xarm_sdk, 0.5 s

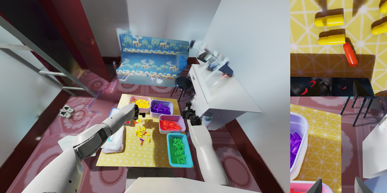R 588 -310 264, 77 -12 -63, -1 -98 18, 35. L 598 162 93, 1 1 -100, -99 11 -1, 35. Base. Camera 159 61 1003, 63 0 -78, 0 -100 0
right.set_servo_cartesian([587.8, -309.7, 264.1, 164.4, -49.2, 11.6])
right.set_gripper_position(330)
left.set_servo_cartesian([598.5, 161.9, 92.5, -179.4, 0.4, -96.5])
left.set_gripper_position(332)
base.move(0.0, 0.0, 0.0)

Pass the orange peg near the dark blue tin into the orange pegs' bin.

right.set_servo_cartesian([587.9, -309.7, 264.2, 164.3, -49.2, 11.6])
right.set_gripper_position(340)
left.set_servo_cartesian([586.0, 168.0, 69.9, -179.9, 0.8, -96.1])
left.set_gripper_position(344)
